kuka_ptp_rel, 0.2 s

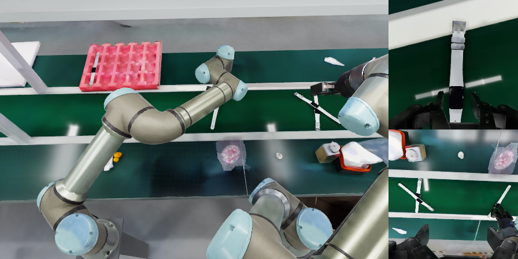R joints 45 -127 111 -96 -70 -41, 377 -432 429, 48 2 -88, -2 100 1, 88. L joints 44 -30 43 -98 -94 149, 654 -136 24, -11 3 -99, -25 -97 0, 45. Camera -99 -4 1026, 51 0 -86, -2 -100 -1

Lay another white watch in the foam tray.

L: PTP_REL {A1 0.00, A2 0.03, A3 0.08, A4 -0.13, A5 0.00, A6 0.10}
L: GRIP(41.0)
